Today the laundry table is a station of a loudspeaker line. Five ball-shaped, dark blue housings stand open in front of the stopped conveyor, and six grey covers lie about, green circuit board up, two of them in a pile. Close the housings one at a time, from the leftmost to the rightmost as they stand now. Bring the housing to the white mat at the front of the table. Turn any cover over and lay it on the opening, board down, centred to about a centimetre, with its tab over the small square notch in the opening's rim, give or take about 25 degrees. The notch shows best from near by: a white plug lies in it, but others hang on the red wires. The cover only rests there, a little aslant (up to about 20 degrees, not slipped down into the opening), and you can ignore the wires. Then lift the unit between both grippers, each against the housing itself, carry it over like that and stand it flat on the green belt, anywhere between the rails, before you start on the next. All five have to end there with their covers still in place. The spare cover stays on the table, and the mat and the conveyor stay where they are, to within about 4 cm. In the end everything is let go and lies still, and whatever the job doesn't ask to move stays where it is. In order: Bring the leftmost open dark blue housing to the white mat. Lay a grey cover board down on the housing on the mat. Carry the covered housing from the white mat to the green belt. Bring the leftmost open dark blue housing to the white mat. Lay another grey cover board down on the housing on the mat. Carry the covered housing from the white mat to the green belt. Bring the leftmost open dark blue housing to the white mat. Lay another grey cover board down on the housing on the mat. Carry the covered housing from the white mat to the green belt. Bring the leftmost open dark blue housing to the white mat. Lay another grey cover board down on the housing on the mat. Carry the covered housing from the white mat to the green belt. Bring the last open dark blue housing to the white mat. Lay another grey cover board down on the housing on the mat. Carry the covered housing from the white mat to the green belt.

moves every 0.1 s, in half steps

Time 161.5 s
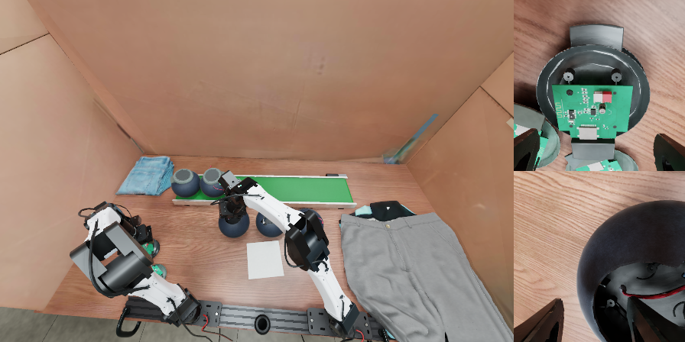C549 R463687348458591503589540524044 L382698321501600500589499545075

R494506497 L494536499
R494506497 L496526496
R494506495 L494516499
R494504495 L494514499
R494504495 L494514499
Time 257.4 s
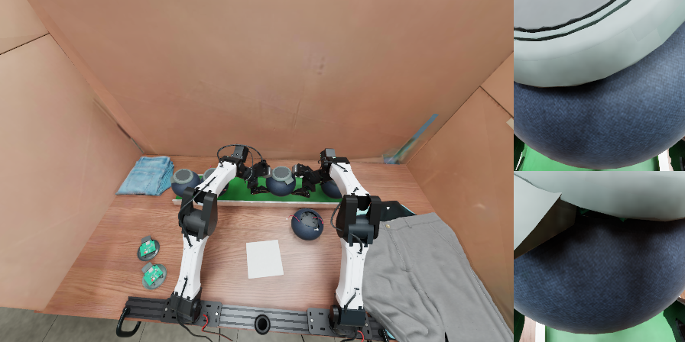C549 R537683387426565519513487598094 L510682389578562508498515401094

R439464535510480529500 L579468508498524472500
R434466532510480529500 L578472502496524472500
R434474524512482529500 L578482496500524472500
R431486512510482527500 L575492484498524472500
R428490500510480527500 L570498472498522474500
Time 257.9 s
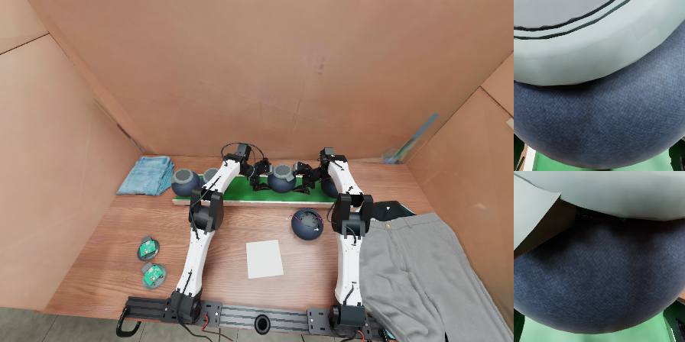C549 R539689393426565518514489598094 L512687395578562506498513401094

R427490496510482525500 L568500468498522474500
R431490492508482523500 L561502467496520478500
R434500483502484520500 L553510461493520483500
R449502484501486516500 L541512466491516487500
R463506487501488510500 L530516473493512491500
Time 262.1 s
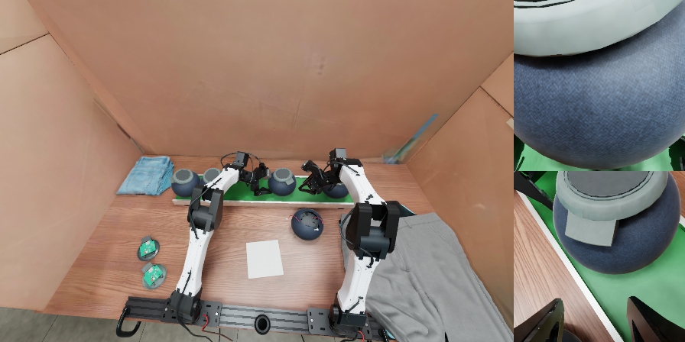C549 R545675377439575526559520578044 L514694395587550505500510401094

R502492454464544499500 L544510476494502497500
R500502452462544499500 L558510471494504497500
R498506452460546499500 L568510468492504499500
R500504456462546499500 L573512466490504499500
R500504456462546499500 L575514466490504499500
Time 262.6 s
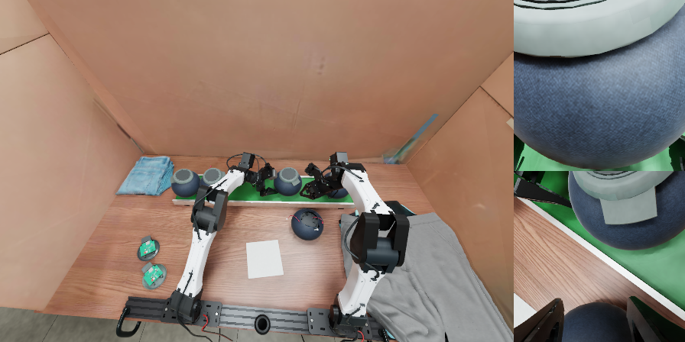C549 R546674368447581524577535554044 L522694395587548506501511401094

R500504452462546499500 L575514466490504499500
R500504452462546499500 L576514468490504499500
R502504452462546497500 L580510467492504499500
R502506454462546497500 L580508467492504499500
R502506454464546497500 L578508467494504499500
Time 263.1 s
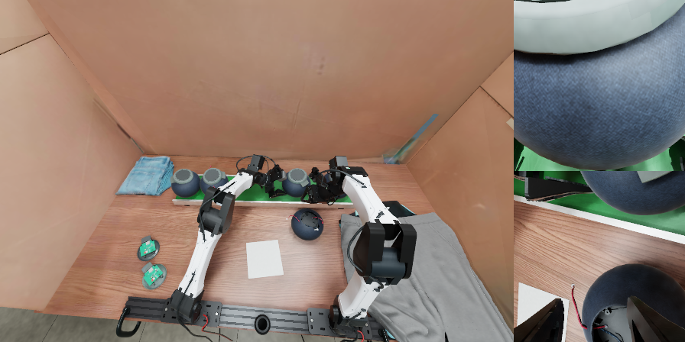C549 R546674360453586520587542525044 L531695393587549506502510401094

R502510454464546497500 L572506470494504499500
R502512452464546497500 L564504473494504499500
R502518454464546497500 L558500477494504497500
R500522456466544497500 L554500477
R501520464470536496500 L552500480
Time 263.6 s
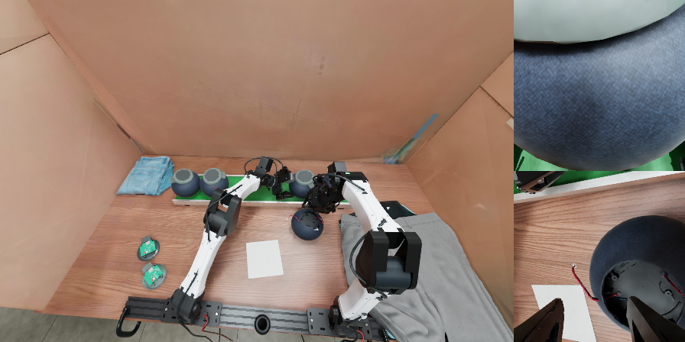C549 R547676351458590514590543491044 L540696391587549505501508400094

R500516472476528498500 L551496482
R501510482484516497500 L551494480
R499506488490508497500 L551494480
R499504492494504497500 L548492478
R500504494 L548492476500506496500
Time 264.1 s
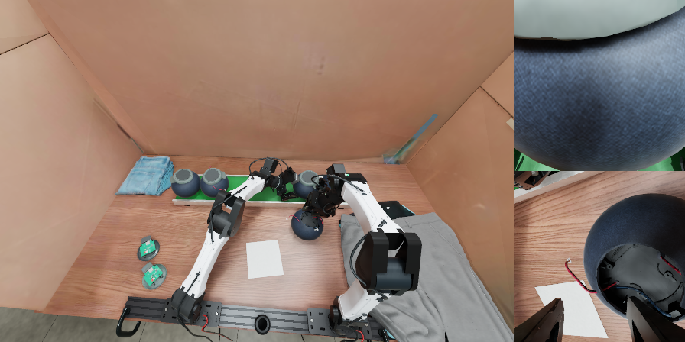C549 R547678348460591511588541477044 L545697390587549504501507400095

R497504492 L550490474500506494500
R497504492 L556490469500508494500
R498502494 L561490465500510494500
L567490462500510494500
L569490460500510494500
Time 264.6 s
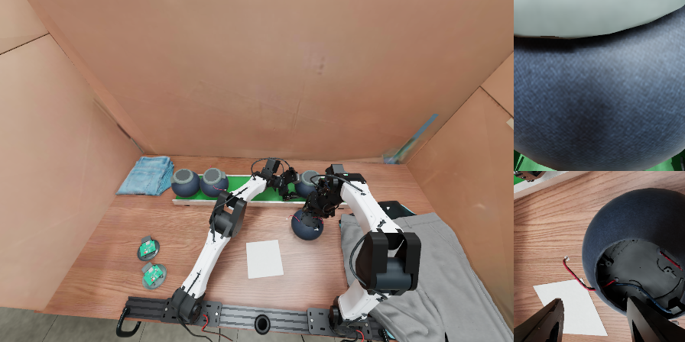C549 R547678348461592510588540476044 L548697391587549505501508400095

L571490458500510494500
L569490458500510494500
L565488459500510494500
L555486461500510494500
L547484464498510494500
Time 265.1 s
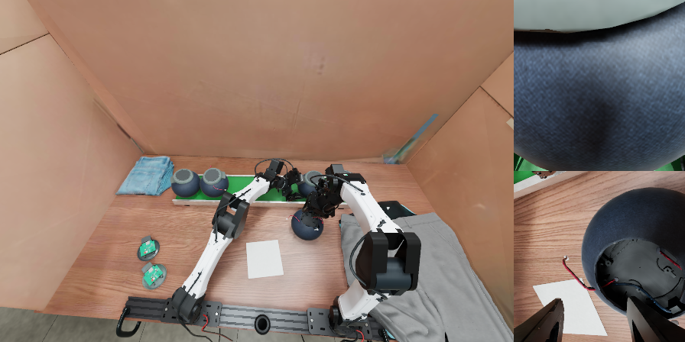C549 R547678348461592509589540476044 L551698390587549505501508400095

L522478474498506496500
L501470486500502498500
L477458494498498500500
L454444502498496502500
L451438508
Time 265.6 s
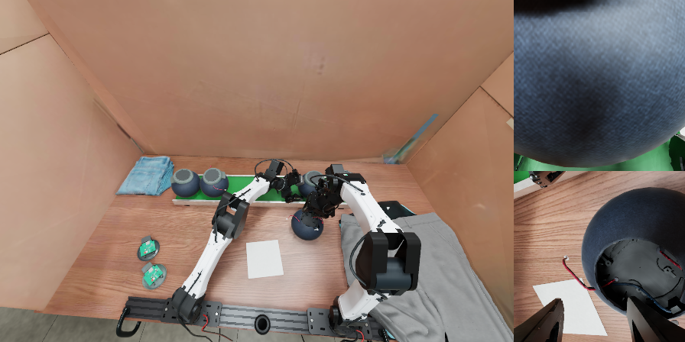C549 R547678347461592509589540476044 L550699388586551502500503400094

L441412515506490498500
L425398518508486497500
L412404501502478500500
L408414486496472500500
L431436488496476500500
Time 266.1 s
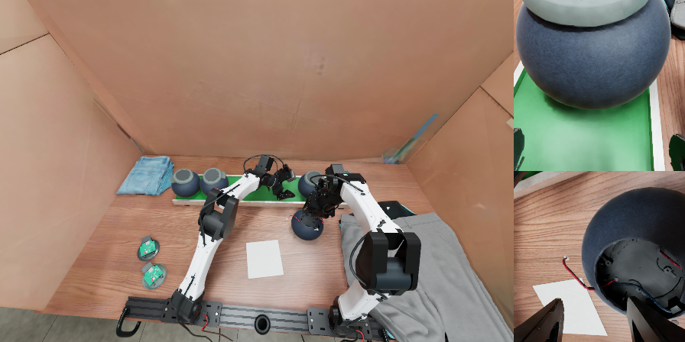C549 R547678347461592509589540476044 L538688386585552507508501400094

L430456484492470503500
L422474478488464505500
L418480477484464505500
L414472479486460505500
L410470477486458505500
